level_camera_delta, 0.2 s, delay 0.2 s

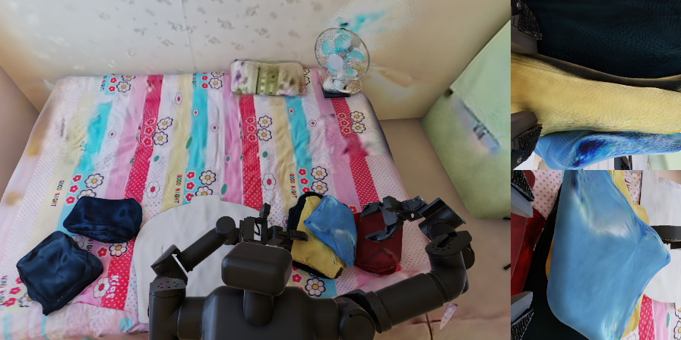R 443 1137 497, -66 75 0, 0 0 100, 82. L 202 1188 452, 90 44 -3, 44 -90 -2, 63. Camera 1296, 0 82 57, 100 -1 0

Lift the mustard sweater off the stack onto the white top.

R495513501500500503500 L488499497500500500460
